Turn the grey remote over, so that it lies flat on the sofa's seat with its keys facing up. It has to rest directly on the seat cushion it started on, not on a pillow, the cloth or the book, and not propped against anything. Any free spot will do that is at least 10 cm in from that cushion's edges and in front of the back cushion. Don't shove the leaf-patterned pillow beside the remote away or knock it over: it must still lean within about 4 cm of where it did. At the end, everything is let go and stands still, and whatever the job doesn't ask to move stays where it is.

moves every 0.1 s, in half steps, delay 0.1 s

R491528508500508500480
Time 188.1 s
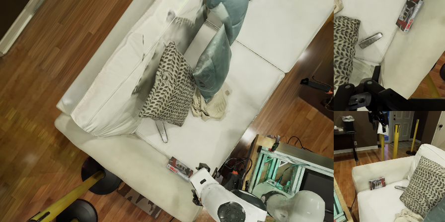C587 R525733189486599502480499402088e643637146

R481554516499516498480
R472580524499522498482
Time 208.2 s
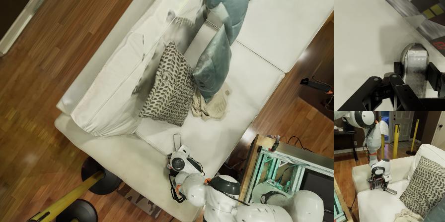C587 R516877195506600502401506488041e547710171

R529434490458516509490
R534420494452520513490
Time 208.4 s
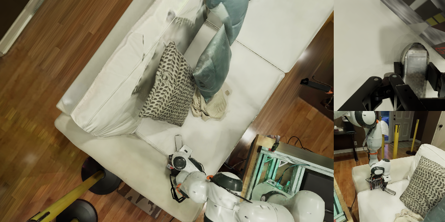C587 R518876193505600495401504491041e549708176

R538410494447520513490
R541406487446520511490
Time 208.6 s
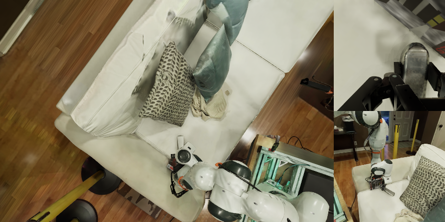C587 R520872192501599483400500496041e555704188

R542406480446518511490
R541408475448518510490
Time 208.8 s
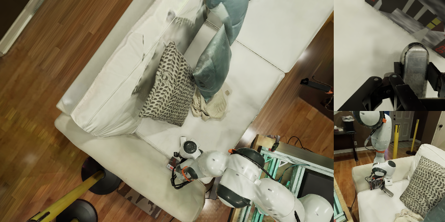C587 R523868192497596473400497501041e562701198

R539412472448518510490
R540414474448518510490
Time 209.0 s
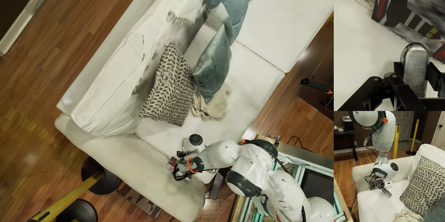C587 R527861189491590457401494508041e573698209

R539420476448518510490
R537424480448520510490
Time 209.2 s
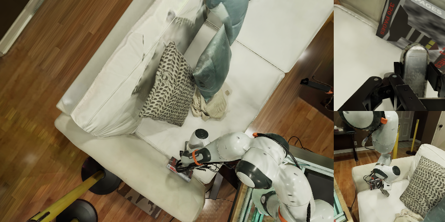C587 R529856186486582445401492514041e582696215

R536432483450520509490
R534438487450520509490
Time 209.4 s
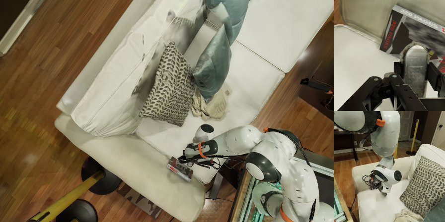C587 R532851184480574435402491520041e590696220

R532448488450520509490
R529456490448520510490
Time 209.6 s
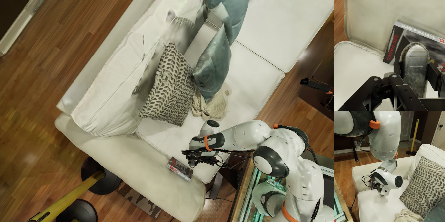C587 R535846183475564428404492526041e597696223

R524468493446522511490
R521478499446522511490
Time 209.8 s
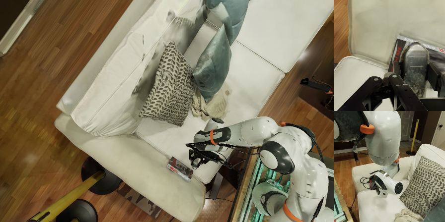C587 R538842181470554421405493531041e604697226

R519488508446522511490
R520498514446522511490
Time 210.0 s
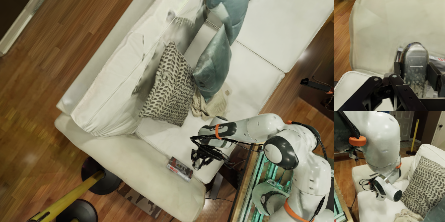C587 R540839180465545418407494536041e608700227

R520506518445522510490
R522512522445522510490
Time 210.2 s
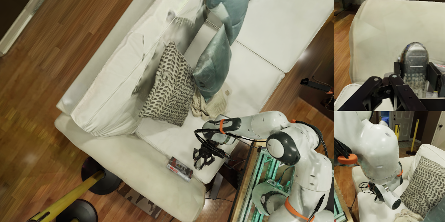C587 R541837180459533415409496542041e613705229

R521518523443522511490
R520522525442520509490
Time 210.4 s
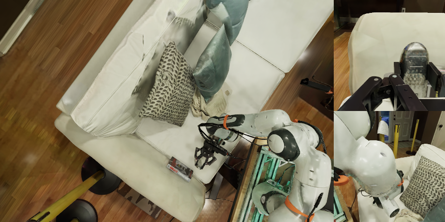C587 R543836180452516414413499548041e619713231

R522538533458514504490
R527556542474506499490
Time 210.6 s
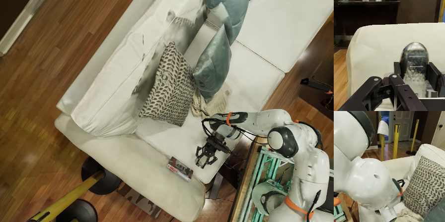C587 R544836181448506415415501552041e621719231

R538558559487500494490
R548552572496496489490
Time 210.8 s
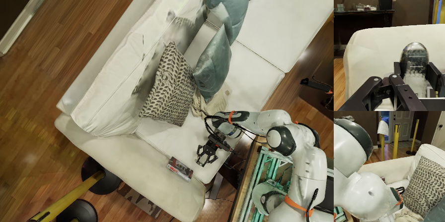C587 R545839183444499417417503556041e624727230

R559542583499492487490e479518496
R571542591504490484490e480510498
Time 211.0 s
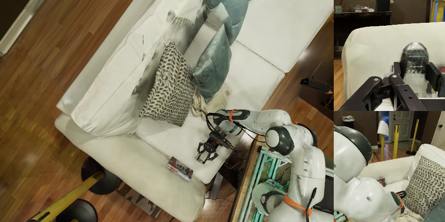C587 R547841188442497418418502557041e624730230

R566542575503490482490
R567544577507490480490
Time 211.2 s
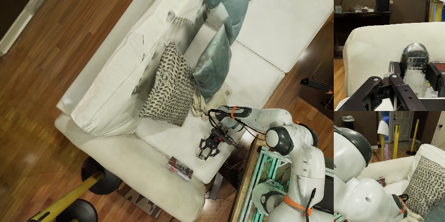C587 R550842194442497418418502558041e625730230

R571544579507490480490
R565542570507488480490
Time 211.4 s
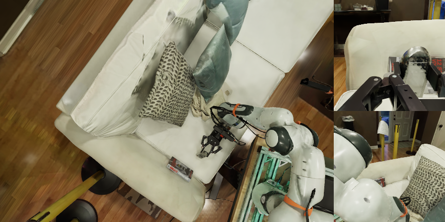C587 R553843199442499419419502558042e625731230

R566540568507488480490e477512497
R564536560505486481490e475514497
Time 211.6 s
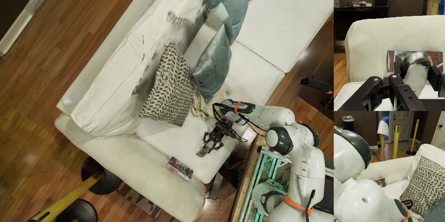C587 R555844203441501419419502559042e625731230

R561534555503486482490
R551530546501486483490
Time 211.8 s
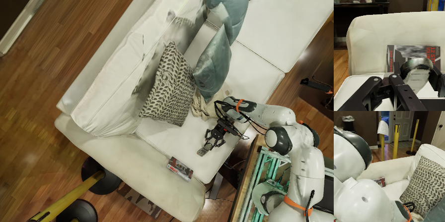C587 R558846208442504419419502559041e625731230

R547530539501488483490
R543530533501488483490
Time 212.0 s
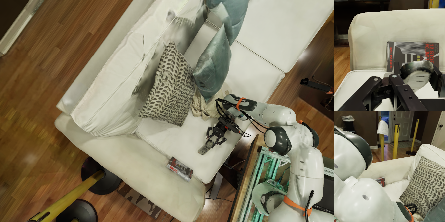C587 R560846211442505419419501558041e625731230

R541532526499488482490
R539530523499488482490
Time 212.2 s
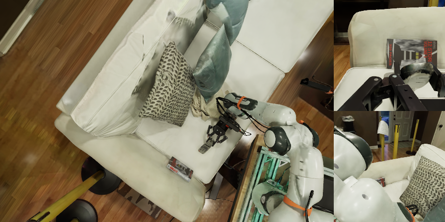C587 R561847214442507419419501558041e625731230

R540530520499488482490
R540530520499488482490
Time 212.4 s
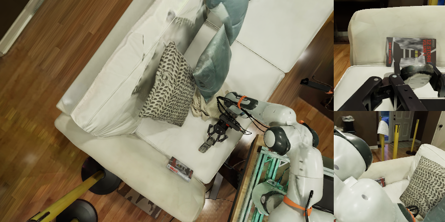C587 R562847215442507419419501558041e625732230

R542530519499488482490
R540528516499488482490e474520495
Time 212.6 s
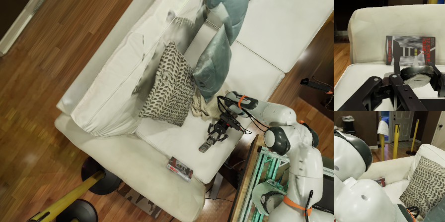C587 R563848216442508419419501559041e625732229

R537526511497488483490e474518495
R533522508498488485490
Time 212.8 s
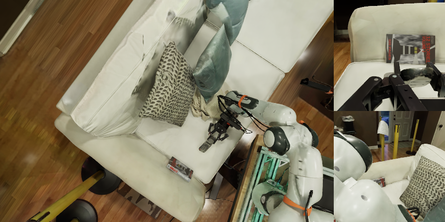C587 R563848217442508419419501559041e625732229

R527520507496488486490
R525520506497490488490
